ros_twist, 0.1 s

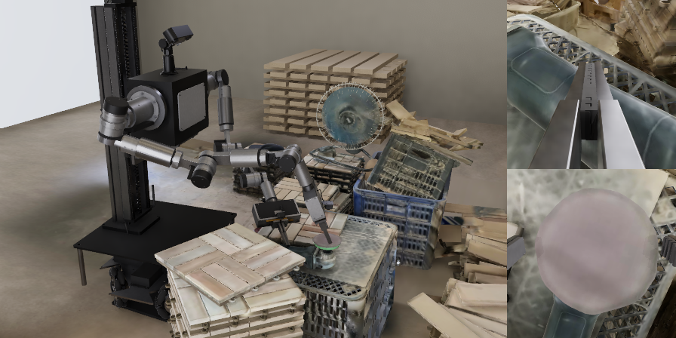R 652 -160 136, 37 14 -92, 32 -95 -2, 92. L 514 -162 73, 53 -72 -45, -81 -59 -1, 0. Camera 943 -1676 918, -32 88 -34, 94 34 0

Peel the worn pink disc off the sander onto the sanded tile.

right_twist: {linear: {x: -0.008, y: 0.000, z: -0.013}, angular: {x: 0.00, y: 0.00, z: 0.00}}
right_gripper: {position: 0.092}
left_twist: {linear: {x: 0.000, y: 0.000, z: 0.000}, angular: {x: 0.00, y: 0.00, z: 0.00}}
left_gripper: {position: 0.000}
